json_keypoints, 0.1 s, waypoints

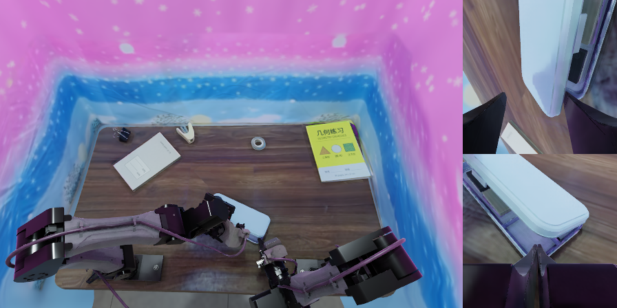R 84 -94 29, 90 40 -18, 41 -91 5, 0. L 173 45 77, 45 -45 -77, -74 29 -60, 62. Camera -90 -18 891, 49 2 -87, 3 -100 -1
{"right": {"points": [-24.1, -141.8, 51.5, 79.7, -85.0, 29.0, 87.9, -103.2, 29.9]}, "left": {"points": [119.4, 98.9, 169.9, 142.5, 56.6, 52.7, 203.4, 32.6, 101.9]}}

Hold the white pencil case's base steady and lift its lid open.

{"right": {"points": [-25.6, -141.6, 50.8, 76.8, -84.9, 22.5, 85.1, -103.1, 23.4]}, "left": {"points": [145.5, 83.4, 195.5, 155.1, 44.7, 75.2, 220.3, 18.5, 116.4]}}
